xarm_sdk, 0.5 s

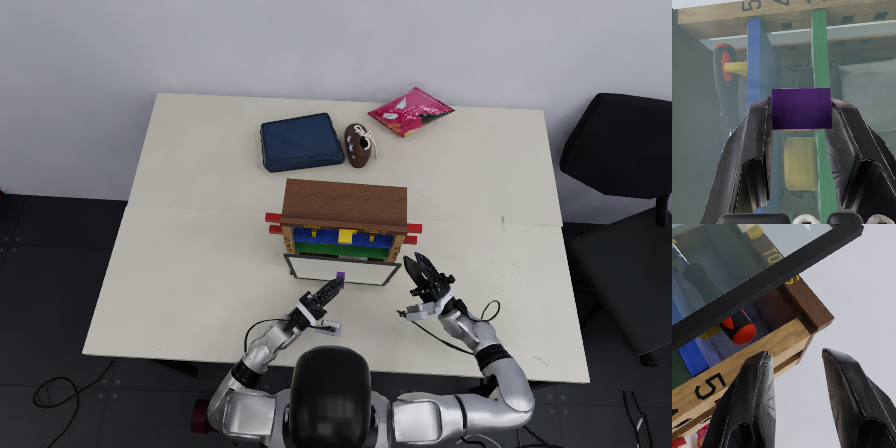R 298 -153 248, 64 61 47, -11 -53 84, 29. L 274 -7 153, 68 -72 11, 15 0 -99, 26. Camera -18 10 1096, 42 -1 -91, 3 -100 2
right.set_servo_cartesian([298.5, -152.9, 248.0, 61.1, -15.6, 141.9])
right.set_gripper_position(292)
left.set_servo_cartesian([274.1, -6.8, 152.6, -83.7, 6.3, -135.8])
left.set_gripper_position(263)

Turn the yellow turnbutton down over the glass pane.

right.set_gripper_position(287)
left.set_servo_cartesian([293.1, -5.2, 143.8, -83.3, 6.1, -135.3])
left.set_gripper_position(0)
